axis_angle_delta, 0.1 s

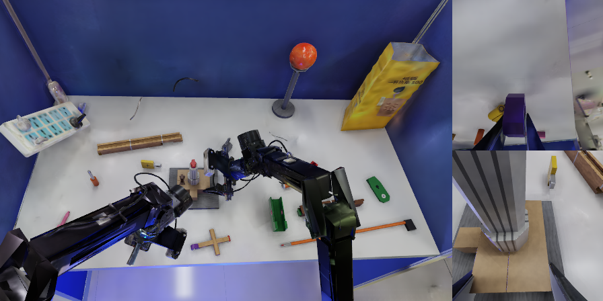R 419 -24 31, 1 79 -61, 100 0 1, 66. L 250 150 60, 12 32 -94, -94 34 -1, 15. Camera -2 9 853, 54 -10 -84, -6 -99 8

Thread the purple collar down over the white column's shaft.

right position: -1.8 0.3 -0.2; rotation: -0.06 0.35 0.94 1.6; gripper: 5.5
left position: 0.0 0.0 0.0; gripper: 0.4
